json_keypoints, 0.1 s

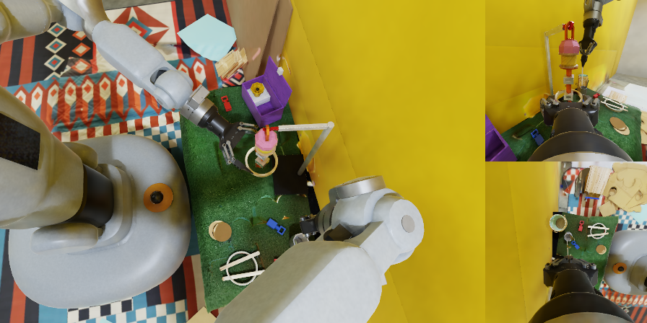R 591 -188 213, 1 17 -99, -100 -6 -2, 1. L 522 -1 151, 65 -68 -32, -72 -69 0, 88. Camera 422 -247 848, 7 34 -94, 98 -19 0
{"right": {"points": [589.1, -208.6, 331.7, 601.2, -187.5, 213.7, 580.2, -188.8, 213.2]}, "left": {"points": [443.6, 81.0, 189.2, 483.2, -38.5, 150.9, 561.1, 36.3, 150.4]}}

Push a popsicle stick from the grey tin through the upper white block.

{"right": {"points": [588.9, -208.3, 331.5, 600.6, -187.3, 213.5, 580.7, -188.6, 213.0]}, "left": {"points": [443.7, 79.3, 229.1, 487.6, -36.5, 191.3, 557.8, 30.9, 191.7]}}
